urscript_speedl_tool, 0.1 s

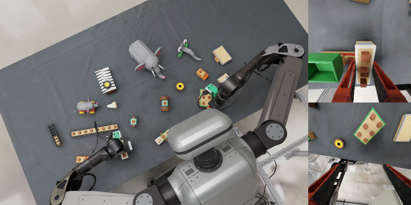R 303 1116 219, 1 99 -12, 79 6 60, 98. L -166 1242 11, -1 100 -1, 95 1 31, 31. Camera 1281, 0 98 21, 100 0 0

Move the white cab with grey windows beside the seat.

speedl(in_tool([0.000, 0.000, 0.000, 0.00, 0.00, 0.00]), a=5) # right
rq_move(2) # right
speedl(in_tool([0.000, 0.000, 0.000, 0.01, -0.02, -0.02]), a=5) # left
rq_move(201) # left
